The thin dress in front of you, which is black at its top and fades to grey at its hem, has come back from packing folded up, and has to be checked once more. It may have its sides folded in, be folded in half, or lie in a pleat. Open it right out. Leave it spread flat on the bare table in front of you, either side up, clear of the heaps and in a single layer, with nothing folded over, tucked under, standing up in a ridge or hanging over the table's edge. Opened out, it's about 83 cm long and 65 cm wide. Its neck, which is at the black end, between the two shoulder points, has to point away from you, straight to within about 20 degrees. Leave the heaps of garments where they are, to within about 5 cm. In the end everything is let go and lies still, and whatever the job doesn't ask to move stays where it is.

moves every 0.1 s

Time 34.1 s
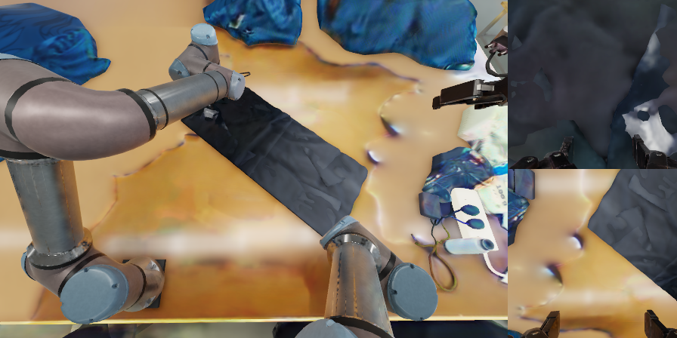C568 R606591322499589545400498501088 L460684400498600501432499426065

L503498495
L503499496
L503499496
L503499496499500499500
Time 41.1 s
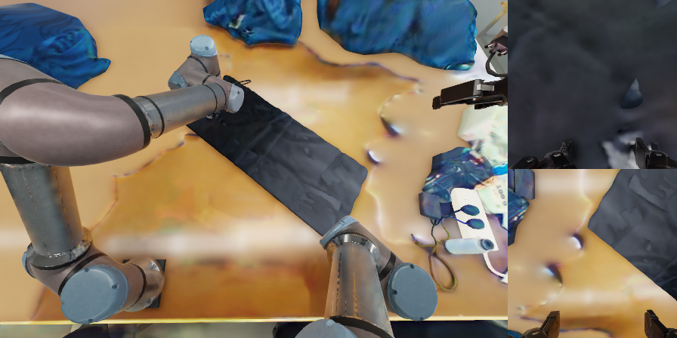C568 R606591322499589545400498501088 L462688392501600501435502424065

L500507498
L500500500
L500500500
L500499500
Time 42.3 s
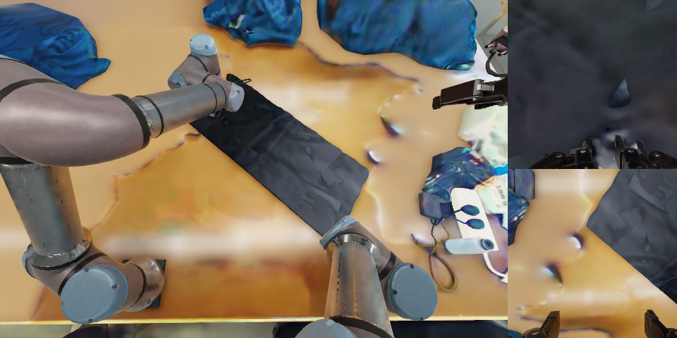C568 R606591322499589545400498501088 L462687393501600501435502424022

L496498495500500500475
L496499495500500500481
L497499497500500500482
L498499498500500500483
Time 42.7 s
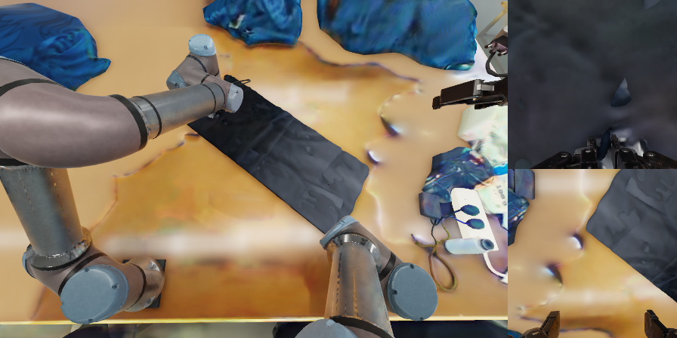C568 R606591322499589545400498501088 L462687392501600501435502424017

hold
hold
hold
hold
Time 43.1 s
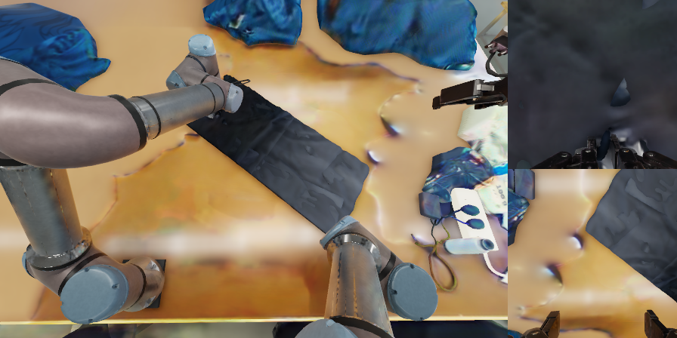C568 R606591322499589545400498501088 L461686391501600501435502424017

hold
hold
hold
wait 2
L501492505499503501490
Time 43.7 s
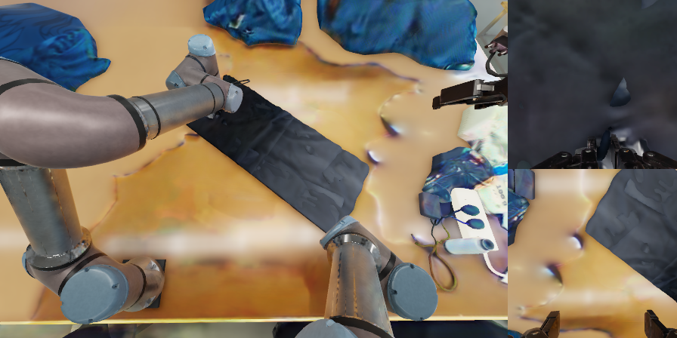C568 R606591322499589545400498501088 L461686391501600501435502424017

L502484509498506501490
L507475519499512501490
L512470527499517501490
L515469532499519501490
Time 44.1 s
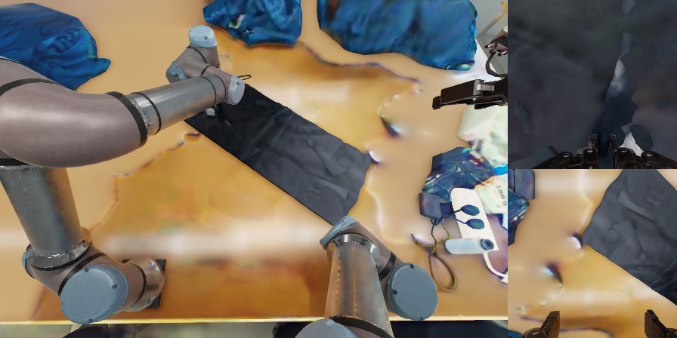C568 R606591322499589545400498501088 L463681395501600500429501430014

L518469534500521501486
L514477526500516500487
L510485518500511500489
L506493510500506500490
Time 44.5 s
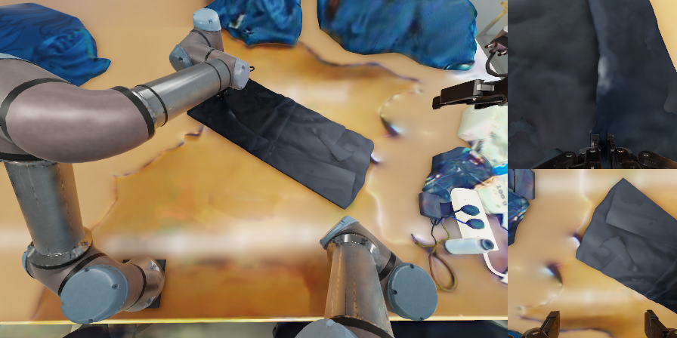C568 R606591322499589545400498501088 L466675401500600500420500441010

L503497505500503500490
L502500502500501500490
hold
hold
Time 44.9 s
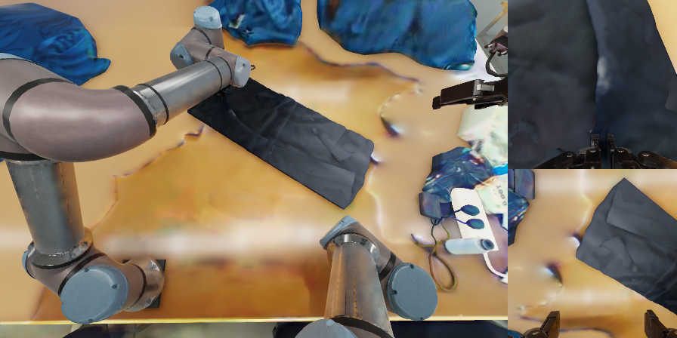C568 R606591322499589545400498501088 L467674402501600500419500442009

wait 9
L502497505500504501491
L503494510500507502491
L506491515501510502491
L507490518502512502491
L509489519502513502491
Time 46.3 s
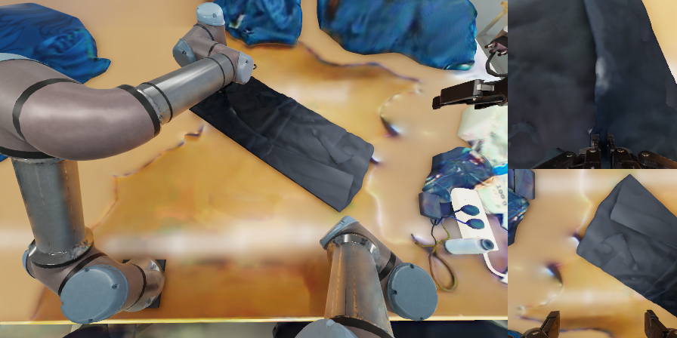C568 R606591322499589545400498501088 L468673405499600501415500448009

L509490519503512502491
L509489519503512502491
L510489519503513502491
L511488519503513501491
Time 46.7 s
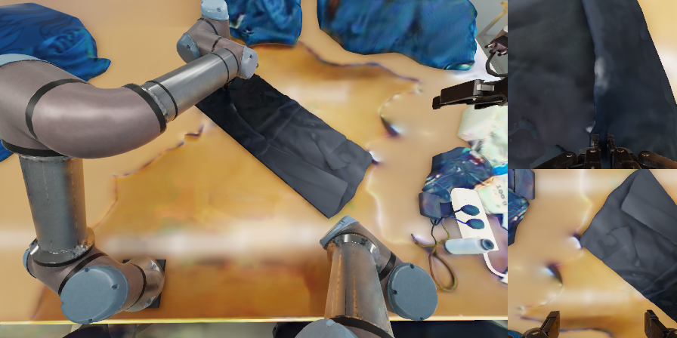C568 R606591322499589545400498501088 L470670410498600503410500457009

L511488519503514501491
L510489516503512501491
L513485520504516501491
L517482524505519502491
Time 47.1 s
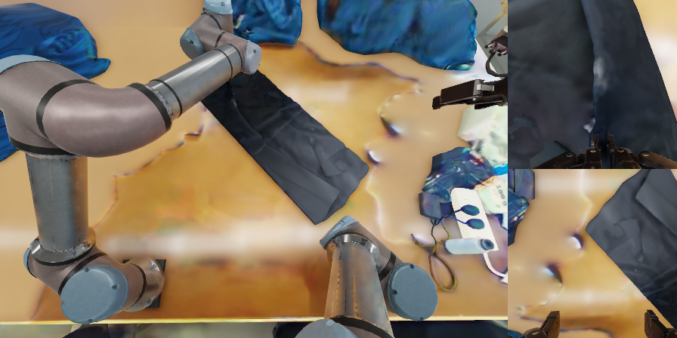C568 R606591322499589545400498501088 L473667414498600506405500467009

L520477527506523502491
L522475529507525502491
L520474527508524502491
L518475525508522501491
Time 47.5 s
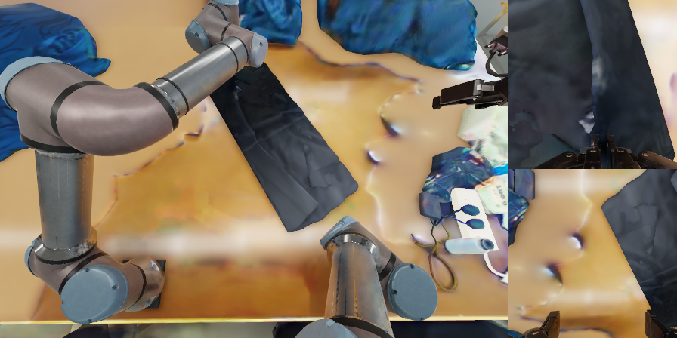C568 R606591322499589545400498501088 L478662420498599512401500486009

L513478521507518501491
L509481517506514500491
L505487512504509500491
L503492508502505500491
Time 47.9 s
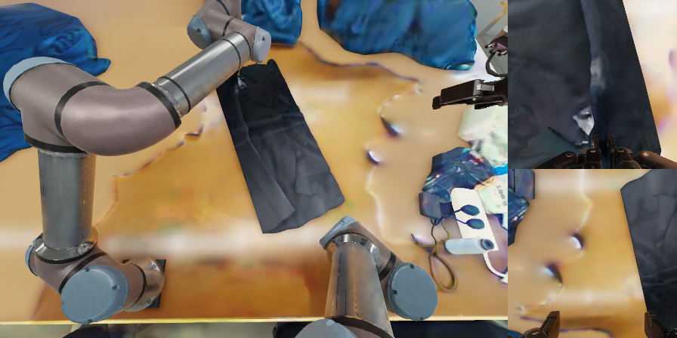C568 R606591322499589545400498501088 L481657424500599517400500499009

L501495505501503500491
L500498503
L499499502
hold
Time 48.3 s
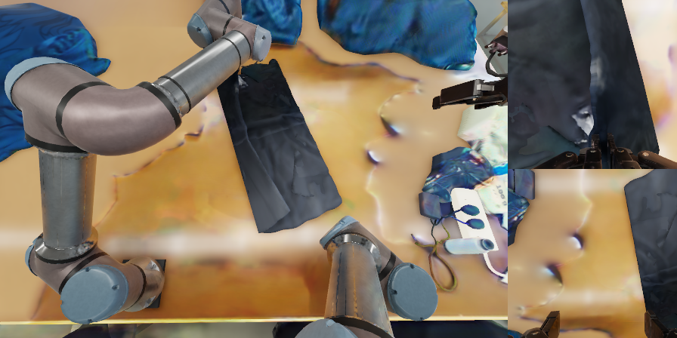C568 R606591322499589545400498501088 L481656425500598518400500501009

hold
hold
hold
hold
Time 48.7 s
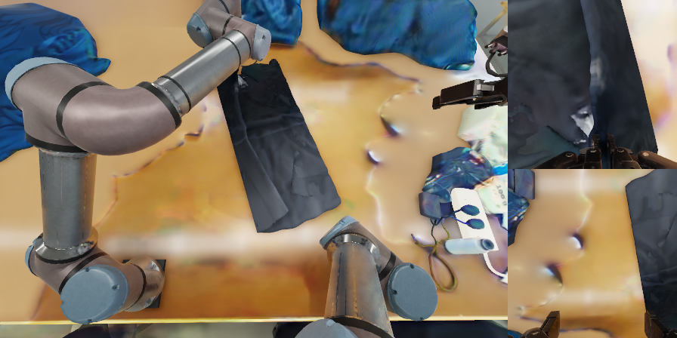C568 R606591322499589545400498501088 L481656426500598518400500501009

hold
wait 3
L484487496503495500491
L467475492505489500491
L462473491506488501491
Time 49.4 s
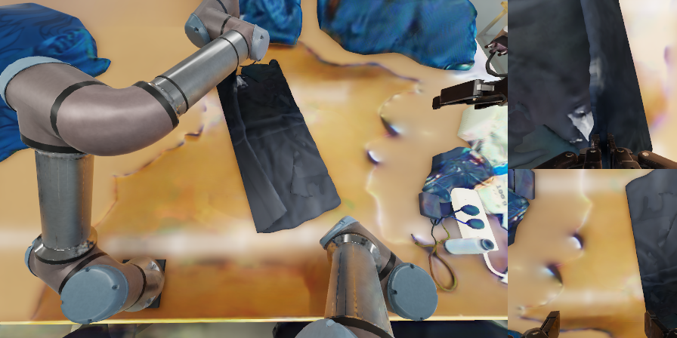C568 R606591322499589545400498501088 L478655425499598519400500497009

L462474492506488500491
L467482493505490500491
L471487494504492500491
L473489495503493500491
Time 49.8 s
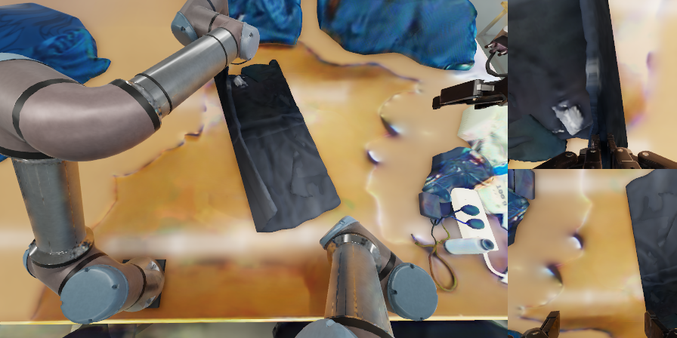C568 R606591322499589545400498501088 L469650423497597523401500488009

L474491495503493500491
L476491495503494501491
L476493496502494501491
L476495496502494500491
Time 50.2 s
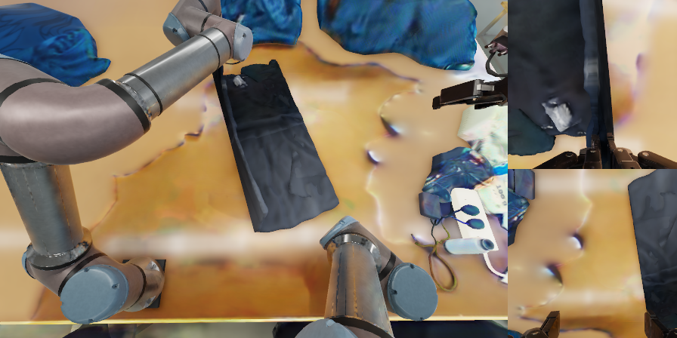C568 R606591322499589545400498501088 L464649422496597525401500483009

L475497496501493500491
L475498496501493500491
L474498496501493500491
L474498496501493500491
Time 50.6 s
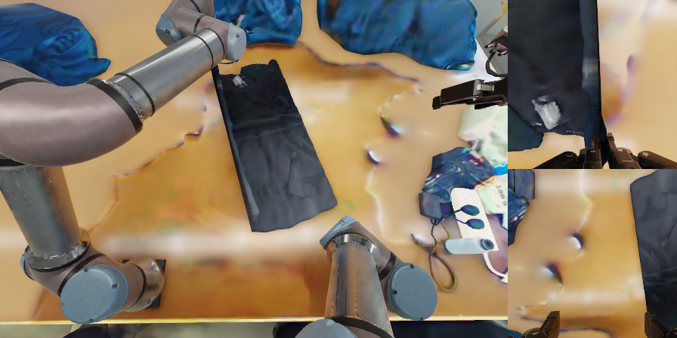C568 R606591322499589545400498501088 L458649421494597525403500478009

L475498496501494500491
L476500497500494500491
L476502499500495500491
L476504500499495500491
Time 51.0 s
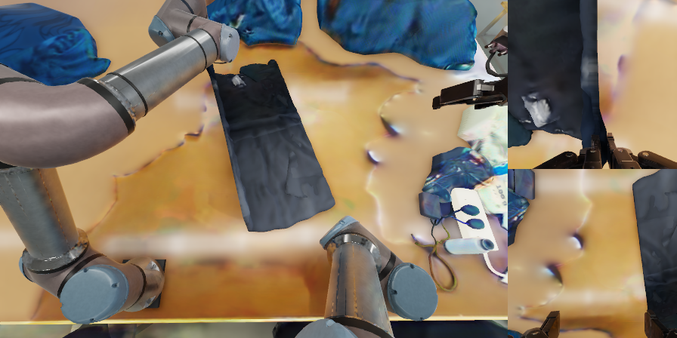C568 R606591322499589545400498501088 L452649420493597525404500473009

L476505501499496500491
L476506501499496499491
L476507501499496499491
L479507501499496499491
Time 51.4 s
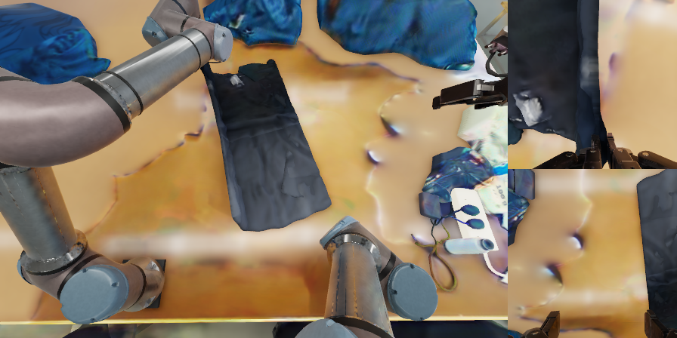C568 R606591322499589545400498501088 L446650421492597524405500470009

L480509502498497499491
L481511503498497499491
L481513504497497499491
L480514504497497499491
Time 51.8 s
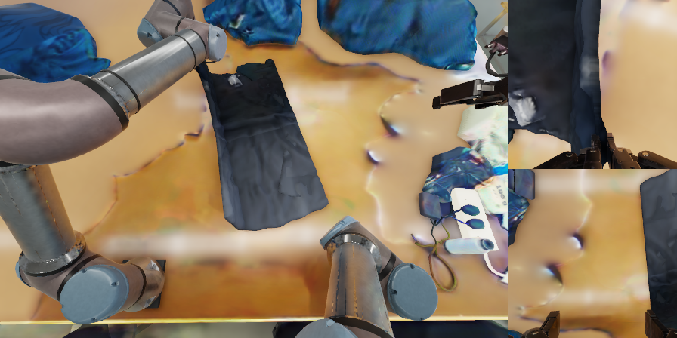C568 R606591322499589545400498501088 L442653421492597522406500467009

L480513505497497499491
L480514505496498499491
L481513504497498499491
L483515505496498499491
